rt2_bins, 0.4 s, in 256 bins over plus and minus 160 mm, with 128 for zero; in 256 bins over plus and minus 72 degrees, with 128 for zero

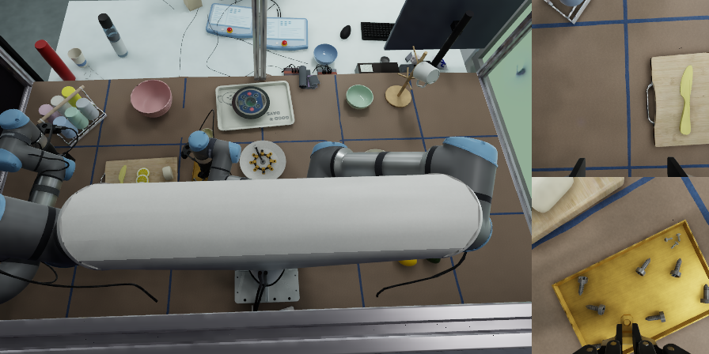R 429 239 42, 0 0 -100, 86 -51 0, 14. L 390 809 215, -13 2 -99, -4 -100 -2, 88. Camera -165 23 1438, 37 -2 -93, -4 -100 1

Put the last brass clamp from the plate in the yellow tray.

0 128 128 124 128 128 128 254 128 128 128 128 128 128 0
